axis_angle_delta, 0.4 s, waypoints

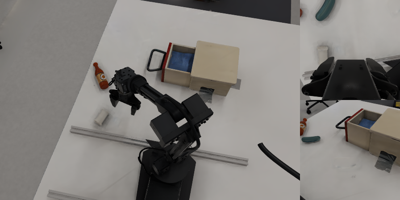R 136 170 110, -9 5 -99, -18 -98 -4, 56. Camera -197 7 867, 44 11 -89, 24 -97 0

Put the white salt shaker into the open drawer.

position: 0.0 5.0 -2.1; rotation: -0.51 -0.58 -0.64 7.6
